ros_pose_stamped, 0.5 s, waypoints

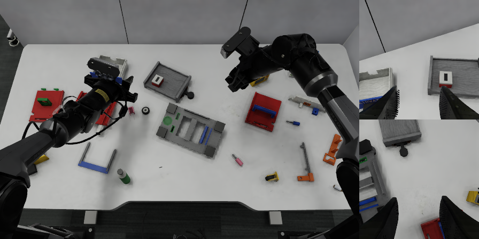R 413 -123 222, 35 32 -88, 76 -65 6, 41. L 429 184 176, 81 -27 -51, -36 -93 -8, 39. Camera -14 16 840, 43 1 -90, 2 -100 0
right_pose: {position: {x: 0.4127, y: -0.1230, z: 0.2223}, orientation: {x: -0.876, y: -0.415, z: -0.234, w: 0.074}}
right_gripper: {position: 0.0411}
left_pose: {position: {x: 0.4293, y: 0.1836, z: 0.1755}, orientation: {x: 0.852, y: -0.178, z: 0.490, w: 0.055}}
left_gripper: {position: 0.0391}

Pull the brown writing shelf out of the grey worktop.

right_pose: {position: {x: 0.4637, y: -0.0411, z: 0.0845}, orientation: {x: -0.845, y: -0.498, z: -0.168, w: 0.103}}
right_gripper: {position: 0.0397}
left_pose: {position: {x: 0.4848, y: 0.1170, z: 0.0615}, orientation: {x: 0.842, y: -0.207, z: 0.484, w: 0.121}}
left_gripper: {position: 0.0378}
